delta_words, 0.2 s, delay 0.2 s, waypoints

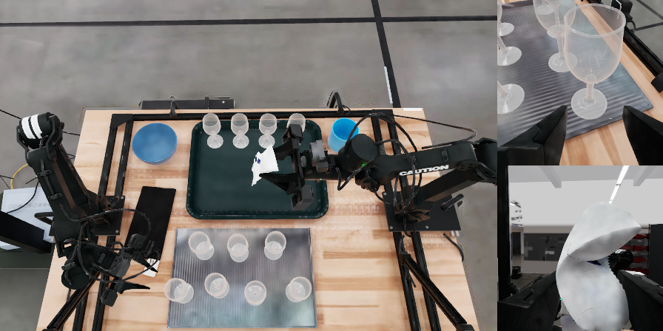R 21 634 294, -96 -26 -8, -8 0 100, 40. L -273 932 106, 79 54 -28, -34 1 -94, 40. Camera 1047, -1 91 42, 100 1 0

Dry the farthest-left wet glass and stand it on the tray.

R right 0 tipright 1 close 6 L right 17 down 19 near 7 tipnear 1 tipright 2 close 4
